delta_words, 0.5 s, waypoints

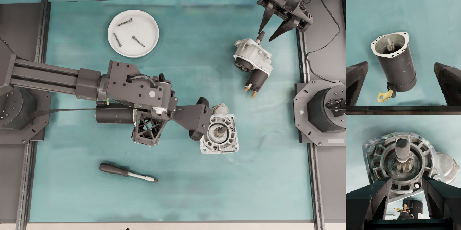R 287 705 383, -35 85 -40, 84 10 -53, 31. L -51 649 123, -19 98 1, -24 -4 -97, 69. Camera 799, 2 98 19, 100 -2 0

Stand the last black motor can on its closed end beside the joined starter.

R tipaway 0 close 1 L left 70 down 45 away 16 tipaway 19 ccw 12 tipleft 13 open 1
